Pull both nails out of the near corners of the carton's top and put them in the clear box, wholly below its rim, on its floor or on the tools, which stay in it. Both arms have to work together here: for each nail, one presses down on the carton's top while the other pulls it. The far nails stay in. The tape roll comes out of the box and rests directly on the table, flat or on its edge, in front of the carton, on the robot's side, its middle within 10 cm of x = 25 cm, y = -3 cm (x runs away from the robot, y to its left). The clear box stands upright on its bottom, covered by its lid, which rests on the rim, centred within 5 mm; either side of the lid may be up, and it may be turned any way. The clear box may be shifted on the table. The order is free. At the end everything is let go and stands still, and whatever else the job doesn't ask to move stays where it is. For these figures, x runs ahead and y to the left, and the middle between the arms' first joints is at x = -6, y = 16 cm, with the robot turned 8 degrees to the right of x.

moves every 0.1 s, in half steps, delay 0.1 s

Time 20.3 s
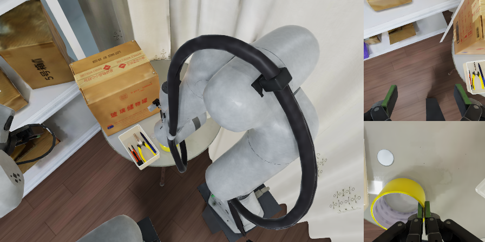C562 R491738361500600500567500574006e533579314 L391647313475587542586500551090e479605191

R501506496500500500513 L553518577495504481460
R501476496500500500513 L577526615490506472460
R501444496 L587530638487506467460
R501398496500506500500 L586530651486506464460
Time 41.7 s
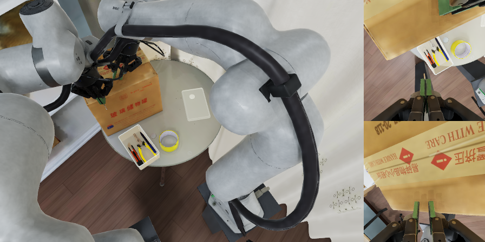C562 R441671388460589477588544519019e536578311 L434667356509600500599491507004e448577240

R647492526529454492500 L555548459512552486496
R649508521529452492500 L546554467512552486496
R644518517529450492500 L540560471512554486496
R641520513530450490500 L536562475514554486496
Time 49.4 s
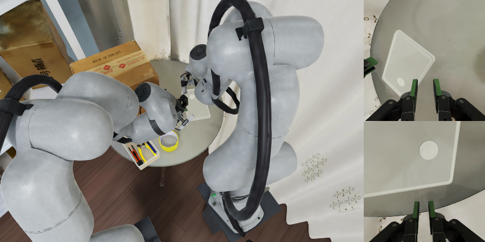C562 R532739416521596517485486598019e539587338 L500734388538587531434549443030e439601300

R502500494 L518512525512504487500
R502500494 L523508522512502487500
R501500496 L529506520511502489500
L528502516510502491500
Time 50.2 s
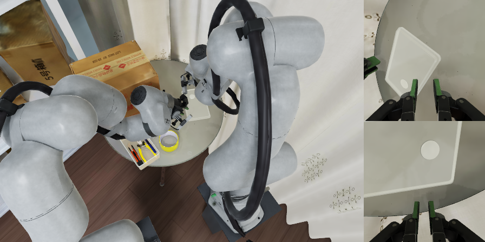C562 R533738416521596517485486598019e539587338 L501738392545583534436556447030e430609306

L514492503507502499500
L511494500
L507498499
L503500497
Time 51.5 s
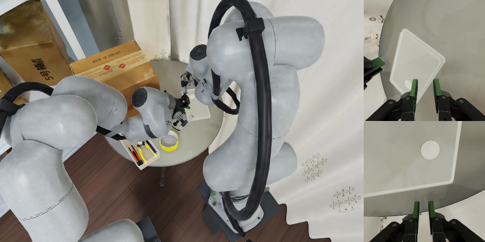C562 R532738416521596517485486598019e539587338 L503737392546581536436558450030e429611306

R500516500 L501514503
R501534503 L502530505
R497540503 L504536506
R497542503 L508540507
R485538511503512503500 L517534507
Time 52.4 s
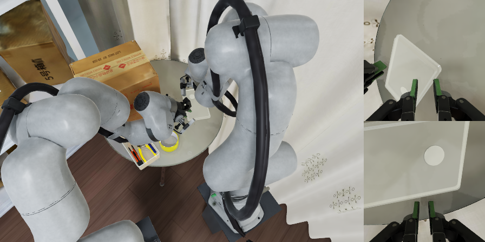C562 R531742414521597515492486599019e538588341 L505742390546581535436558449030e430613308

R460518529506554517500 L506510496
R459520527506556517500 L506512491
R460520525504558517500 L507510488
R460522520502558516500 L508510486
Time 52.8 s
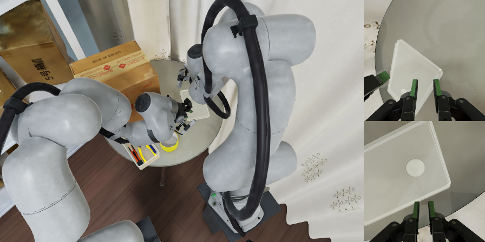C562 R527742417517598513517484597019e537589342 L506742389546581536436558450030e430613309

R458524518502560516500 L510508485
R460524514501556513500 L512506486
R461524512499554513500 L512504486
R473510513499540508500 L505490487
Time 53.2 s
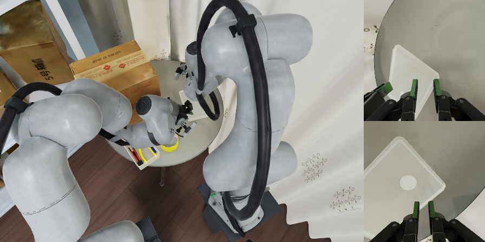C562 R522742418513599511542484589019e537589343 L506743387546581536436558450030e430613309

R487496516498528506500 L498476488
R496490505494528510500 L486472503
R499486493489534517500 L472470517
R497488480486536520500 L465480527
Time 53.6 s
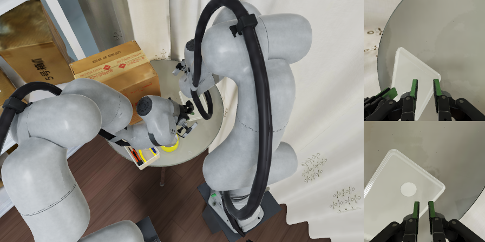C562 R520741418509599507558489581019e537589342 L507740388546580537437559450030e430612308

R498490473486534520500 L467490528
R497494471487530516500 L476496527495504502500
R501496475491520512500 L487500521495504502500
R501498477492516510500 L492502520497504503500
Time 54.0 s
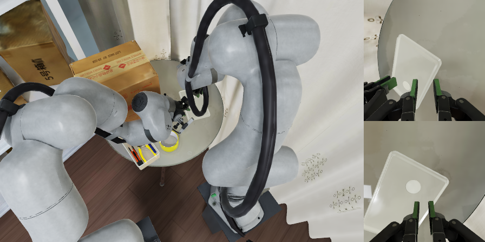C562 R519740415500600500570500572019e540588341 L502738391545581538437559449030e429611307

R500498478492516510500 L493504519497506503500
R498498478492516510500 L490506520497506503500e494508504
R498498478492516510500 L488508523497506503500
R496498477492516510500 L486508525
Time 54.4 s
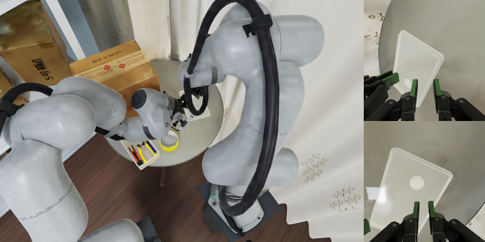C562 R519740412496600497575505566019e541588341 L502737393546581537436559450030e428611306

R497498480493516508500 L487510523
R497498486493510506500 L493510517
R497498490496506505500 L497512512
R498498495 L499512508
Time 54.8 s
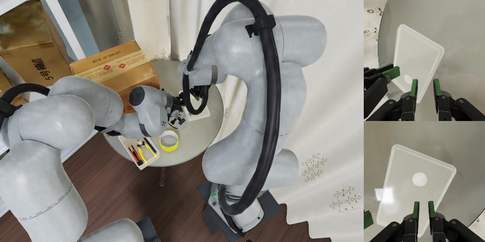C562 R519740410493600494578509562019e542587340 L500737395545581537436559450030e427611306

R497500497 L499514508
R497500497 L499512508
L499512508
L499510508
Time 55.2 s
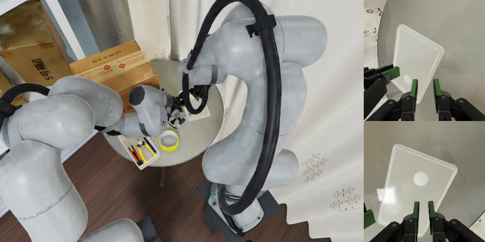C562 R519740410492599494578510562019e542587340 L500738395545581537436558450030e427612307

L501508507
L503504503
L504502501
hold
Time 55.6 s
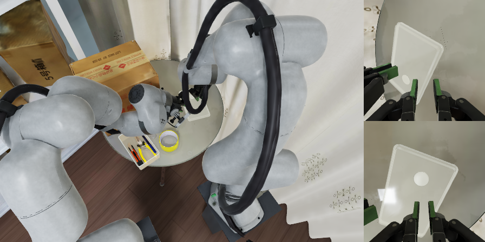C562 R518740410491599494578511561019e542587340 L500739396546582535436558449030e427613307

hold
hold
hold
hold
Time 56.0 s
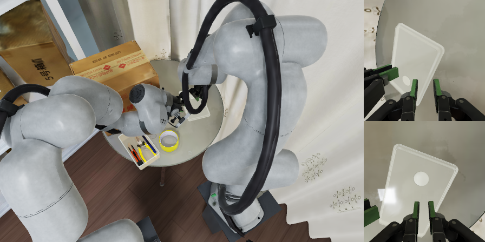C562 R518740410491599494578511561019e542587340 L500739396546582535436558450030e427613307

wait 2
R509500506504486495500 L499498497500498500500
R516500509510470491500 L500496496
R523500513514458486500 L503496493500496500500
R527500517517450483500 L504496491500494500500
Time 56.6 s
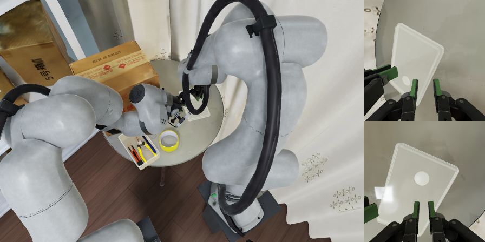C562 R519740410494600495572508569019e542587340 L500739396546582535436558450030e427613308

R531502519517448483500 L504496489500492500500
R530502521516446483500 L504494489502492501500
R530502523516446481500 L503492488502490501500
R530500527516446481500 L501492487502490501500
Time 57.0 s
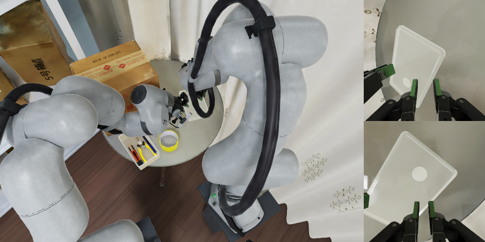C562 R522740411502600499554499584019e542587339 L502739395545582535436558449030e428613308

R530500527514446480500 L499490487500490500500
R530500527514446482500 L497490486500490500500
R530500527512446481500 L495492485502490501500
R527502528510446480500 L495494485502490501500
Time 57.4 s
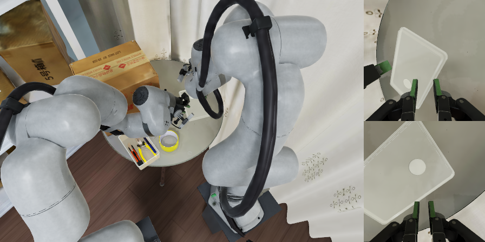C562 R527740413512599506530491595019e541587339 L503739395545582536437558448030e430612308

R521510523509456484500 L498502484502490501500
R513516522507468488500 L499508487500492500500
R505522519507476492500 L498510488500492500500
R500528517506482496500 L497510490500492500500
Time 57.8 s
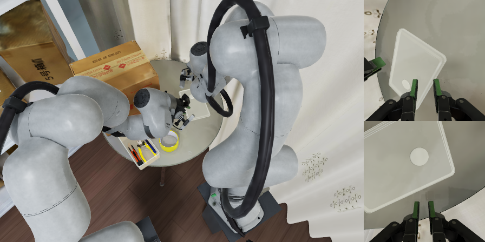C562 R531739415519597512507486599019e541587339 L503740394544582537438557447030e431612308

R494534515504488500500 L499514493502494501500
R490538513 L500516494503494499500
R490534513 L502514494501494498500
R491528516 L501512496501494498500
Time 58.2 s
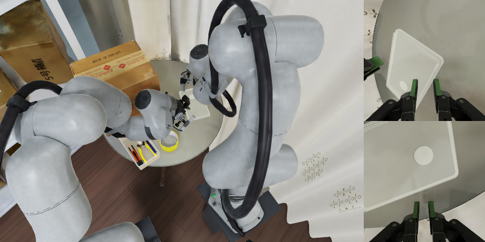C562 R531742415519597513501486599019e540588341 L503742393543582537438557446030e433613309

R491524518 L501508498501494498500
R492520520 L501504498501494498500
R492518520 L500504500501494496500
R492518520 L500502500501494496500
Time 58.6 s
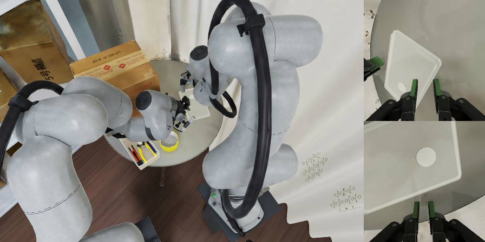C562 R531742415519597514501486599019e540588342 L503743393543582537438557446030e433613309

R493518517
R496516511 L501502496
R497510507 L504500495
L503498497
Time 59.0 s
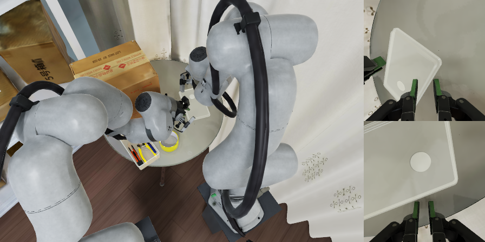C562 R530745417518597515501484599019e539590344 L503743393543582539439558445030e433614309

L503498497
R501494498
R501494496
R501494496
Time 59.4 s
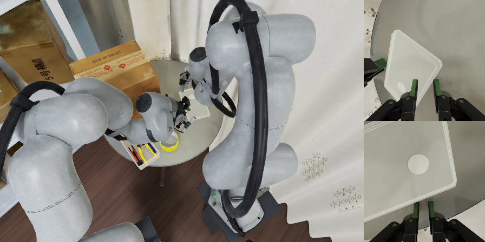C562 R530745418518597515502484599019e539591345 L503743393543582539440558445030e433614310

R501494496
R501494496
R501494496
R501494496
R501494496
R502494494
R502496494
R501498492
R501500492
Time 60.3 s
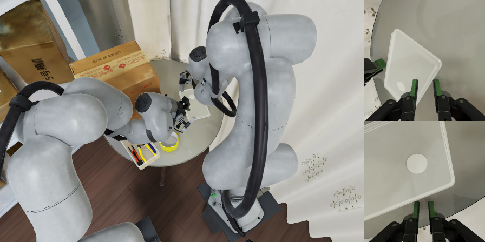C562 R530745418518597516502484599019e539590345 L503743393543581539440558445030e432614310

R502500494
hold
hold
hold
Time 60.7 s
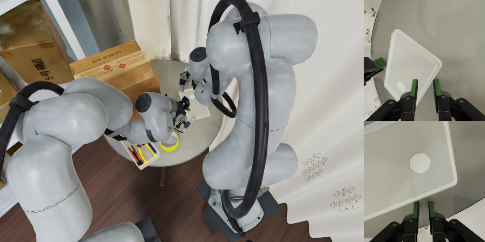C562 R530745417518597515502484599019e539590344 L503743393543581539440558445030e432614310

hold
R493502501 L505500498
R481502503 L510500496
R474502507 L515500489
R467502508 L519500486
R462502513 L519500484
R461502517 L521500485
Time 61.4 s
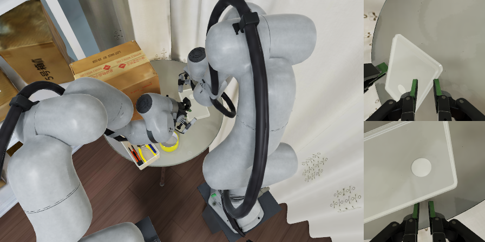C562 R527744417518597516500484599019e539590344 L505743391544581539440558445030e433614310

R459504516 L521502485
R461506512 L521502485
R463508511 L519502486
R464510509496506499500 L518502488
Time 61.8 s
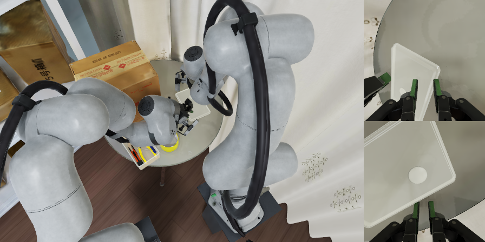C562 R524743418518597517500483599019e538590344 L507743390544581539440559446030e434614310

R465512507496506499500 L517502490
R462514509 L517502490
R467516506 L512502492
R473518504 L509502493
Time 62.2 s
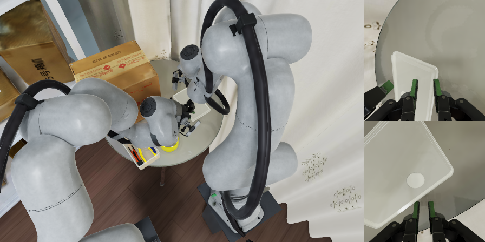C562 R521742419519597517500483599019e537590344 L509743389544581539440559446030e435614310

R480520503 L504502495
R481520503 L501502496
R481520503
R481520503
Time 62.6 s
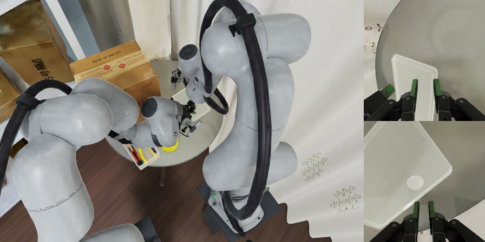C562 R521742419519597517500483599019e536590344 L510743388544581539440559446030e436614310

R482520501
R485520500
R492516499
R495512496
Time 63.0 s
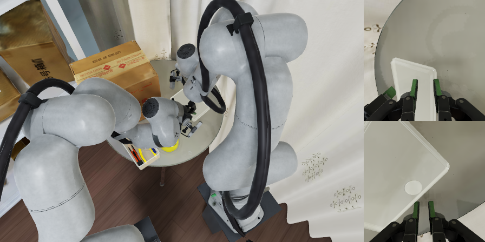C562 R519744420520597515502484599019e536591345 L510743388543582539440558445030e437613310

R499506493
R497504490 L499500504
R497504490 L499500504
R497502490 L499500504
R497502490
R497502490
R497502490
R497502490 L503498503
R497502490
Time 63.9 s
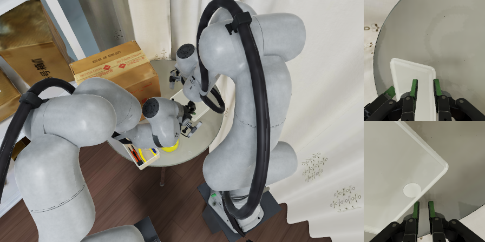C562 R519744421520597515502484599019e536592346 L509743388543582539440558445030e438613310

R497502490
R497502490
R497502490
R497502490
R505492498499500502521 L496490494
R511480504499500502521 L492480488
R507470499498508506519 L486470492
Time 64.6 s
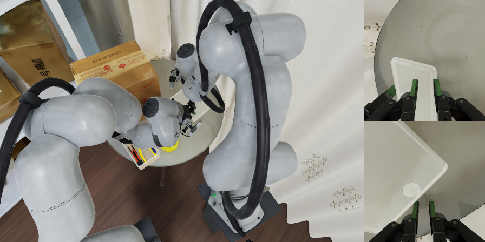C562 R519744421520597515503484599026e536592346 L509743388543581539440558445030e438612309

R505462487496516509509 L480462496
R498464478494524515500 L473468502
R495466474494532519500 L471474508499500502500
R497470471494536519500 L471486508
